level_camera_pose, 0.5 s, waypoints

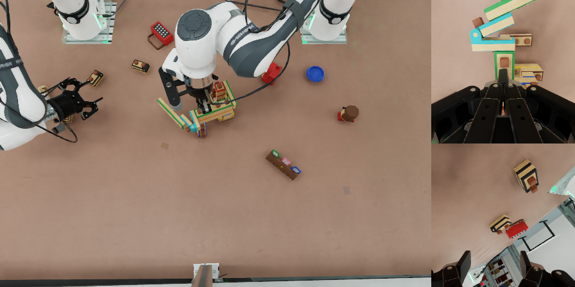R -418 918 505, 48 51 72, -53 -48 70, 66. L -32 808 397, 1 100 0, -35 1 94, 1. Camera 1050, 1 95 32, 100 -2 0
R395730376548551572447452570066 L492702349501600500465501594001

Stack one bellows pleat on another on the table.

R379735392527582551417493555065 L492702349501600500465501594000
